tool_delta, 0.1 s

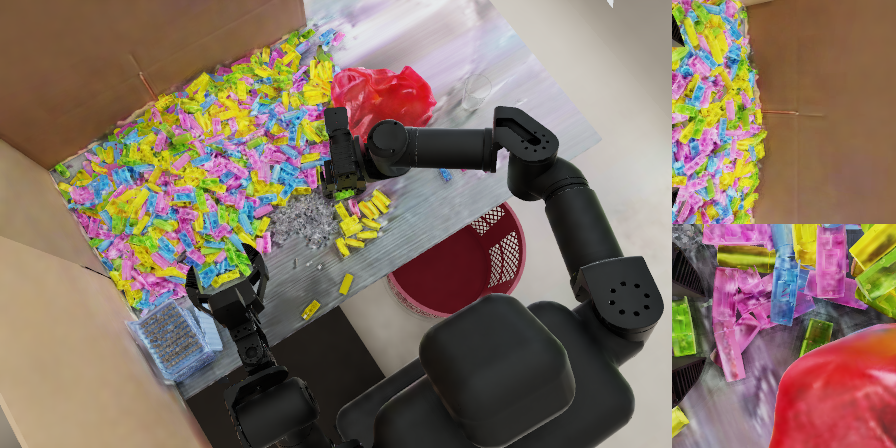R 11 1314 427, 0 100 0, 99 0 14, 46. L -226 1094 240, -40 30 87, 91 -2 42, 94. Camera 1326, -1 97 26, 100 1 0

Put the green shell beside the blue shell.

R500500500500500500490
